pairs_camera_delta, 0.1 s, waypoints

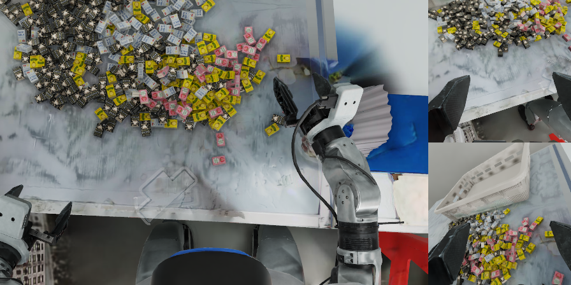R 142 -106 905, -38 -85 37, 83 -13 55, 82. L -281 94 876, 29 -65 70, 94 33 -8, 82. Camera 1076, 0 -18 -98

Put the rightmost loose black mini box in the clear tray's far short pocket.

R: position x=-58 y=-9 z=+43 rotation rx=-16.4 ry=-2.1 rz=+4.9
